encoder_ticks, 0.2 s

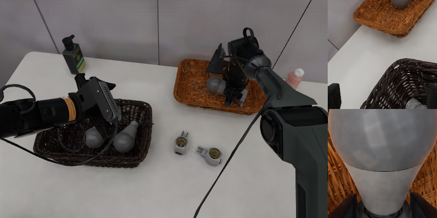R joints 15 141 -123 -15 66 -50, 522 -212 49, 19 -15 -97, 93 -29 23, 45. L joints -20 88 -35 50 -21 -15, 346 113 177, 66 -53 -53, -74 -58 -33, 74. Camera 0 -57 675, 56 8 -83, 15 -99 0
2214,3658,654,1881,2794,1473,45,1818,3049,1647,2622,1810,1875,74

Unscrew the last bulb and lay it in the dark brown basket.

2227,3577,721,1897,2765,1408,0,1780,3054,1656,2517,1773,2053,76
